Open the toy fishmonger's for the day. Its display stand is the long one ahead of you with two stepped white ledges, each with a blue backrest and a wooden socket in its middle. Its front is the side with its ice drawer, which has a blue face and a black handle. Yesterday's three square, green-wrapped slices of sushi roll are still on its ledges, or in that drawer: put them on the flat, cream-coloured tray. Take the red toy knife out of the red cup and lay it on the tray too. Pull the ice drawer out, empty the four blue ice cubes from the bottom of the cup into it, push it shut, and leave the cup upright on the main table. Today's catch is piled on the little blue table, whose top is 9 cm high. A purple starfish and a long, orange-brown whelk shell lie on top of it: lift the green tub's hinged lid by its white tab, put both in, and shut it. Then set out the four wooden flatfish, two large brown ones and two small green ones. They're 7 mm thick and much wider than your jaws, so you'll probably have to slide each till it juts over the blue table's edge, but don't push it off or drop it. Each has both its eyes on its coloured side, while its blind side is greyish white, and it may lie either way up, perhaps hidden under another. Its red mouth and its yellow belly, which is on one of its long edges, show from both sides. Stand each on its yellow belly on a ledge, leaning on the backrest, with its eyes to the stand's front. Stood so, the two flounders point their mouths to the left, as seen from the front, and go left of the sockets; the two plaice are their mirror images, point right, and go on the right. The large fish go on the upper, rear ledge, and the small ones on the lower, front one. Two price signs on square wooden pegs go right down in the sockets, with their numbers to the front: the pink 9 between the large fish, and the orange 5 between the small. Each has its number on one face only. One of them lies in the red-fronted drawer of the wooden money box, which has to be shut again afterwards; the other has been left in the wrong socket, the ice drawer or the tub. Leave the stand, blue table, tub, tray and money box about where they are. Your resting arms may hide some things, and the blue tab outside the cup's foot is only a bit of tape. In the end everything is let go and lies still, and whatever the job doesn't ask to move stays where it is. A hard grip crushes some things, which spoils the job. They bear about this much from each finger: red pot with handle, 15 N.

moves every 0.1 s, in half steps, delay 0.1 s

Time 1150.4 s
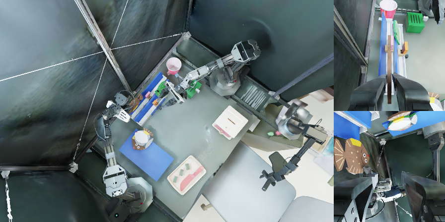C577 R489811329427539443446518582038 L447818328546575549421508561007

R495502517516506510500 L505496506
R496502514515504509500 L503496508
R496504511512502506500 L503496508
R498510504511500504500 L503494508
R495512504510500503500 L503494508
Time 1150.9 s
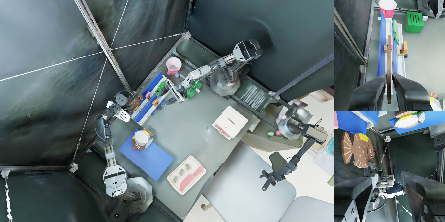C577 R489809332424538448448512584038 L447818328546575548421509561007

R497512502510500503500 L503496508
R497512502510500503500 L503496508
R497512502510500503500 L503496508
R496512501508500501500 L503496508
R496510501510498503500 L502496509
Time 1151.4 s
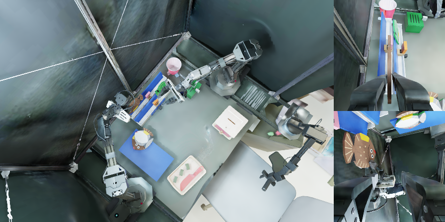C577 R489809332423538448448512585038 L447818328546575548421509561007

R496512501510498503500 L501496507
R497510502510500503500 L503496508
R496512501510500503500 L503496508
R497510502508500504500 L501496507
R497510502507500502500 L503496508
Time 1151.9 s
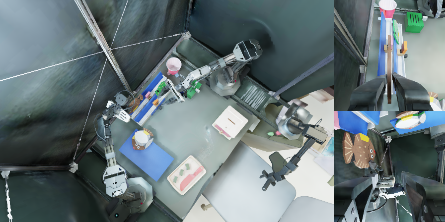C577 R489809332423538448448511585038 L447818328546575548421509561007

R496510501508500501500 L503494508
R496510501508500501500 L501496507
R494508502510500503500 L503496508
R496506501508498504500 L503496508
R496508501508498504500 L503496508
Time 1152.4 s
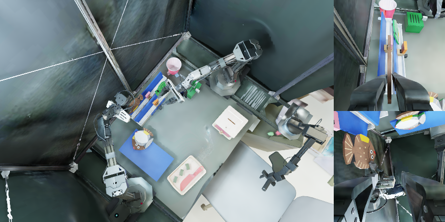C577 R489810332423538448448511585038 L447818328546575548421509561007

R494506502508500504500 L503496508
R494508502510500503500 L503496508
R494508502510500503500 L502498506
R495510504510500503500 L502498506
R494508502508500504500 L501498504
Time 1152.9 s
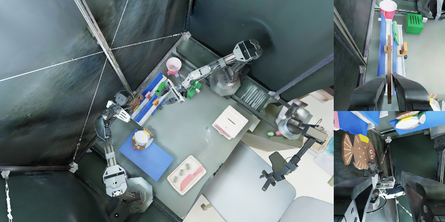C577 R489810332423538448448511585038 L447817328546574548421510560007

R494506502507500502500 L501498504
R494508502507500502500 L499500506
R496510501510498503500 L501498504
R467516493522504508500 L501498504
R440526486534508511500 L501498504
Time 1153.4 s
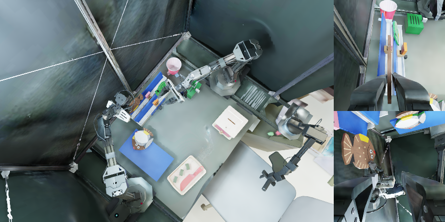C577 R489810332423538449449511585038 L447817328546574548421510560007

R439520484533508512500 L501500504
R438522480537510514500 L501498504
R431522478542512518500 L501498504
R439522477541510516500 L501498504
R452518482534510511500 L501500504
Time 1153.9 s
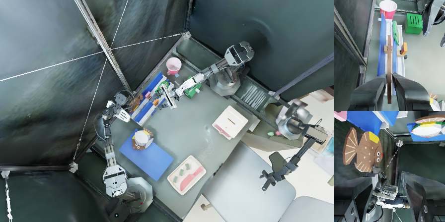C577 R477815328417541463455487588038 L447817328546574548421510560007

R460516488529510511500
R463512488530510512500
R460516478538510513500
R456522471545512515500
R459526464549512517500
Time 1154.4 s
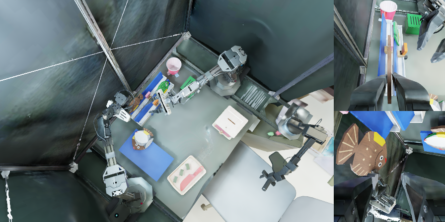C577 R470819325412542479464467587038 L447817329546574549421510560007

R465528462551512516500
R473526463554514516500
R479524460552514515500
R489524457552512515500
R495522458552514515500
